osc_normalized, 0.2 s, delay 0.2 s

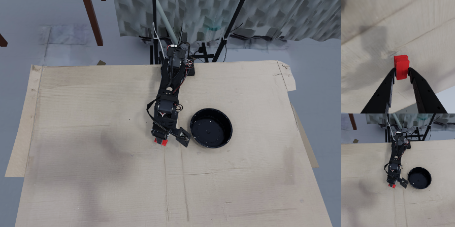R 275 -75 64, 20 -4 -98, 87 -44 20, 15. Camera 480 -111 702, -42 10 -90, 8 99 8

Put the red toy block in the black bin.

[0.001, -0.001, -0.003, 0.001, 0.005, 0.000, 1.00]
